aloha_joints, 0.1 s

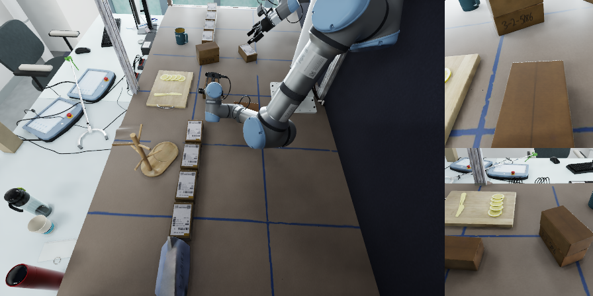R joints -6 -85 144 -113 39 99, 290 -229 245, 72 -1 -69, -1 -100 0, 88. L joints -35 -129 -62 -172 -115 3, 512 44 54, 15 -71 -69, -99 -6 -16, 87. Camera 408 1111 1003, 1 -57 -82, -100 -3 1
[-0.612, -2.257, -1.078, -2.995, -2.010, 0.057, 1.00, -0.103, -1.481, 2.522, -1.978, 0.683, 1.734, 1.00]

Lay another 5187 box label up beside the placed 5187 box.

[-0.660, -2.361, -0.907, -3.053, -2.209, 0.059, 1.00, -0.103, -1.481, 2.522, -1.978, 0.683, 1.734, 1.00]
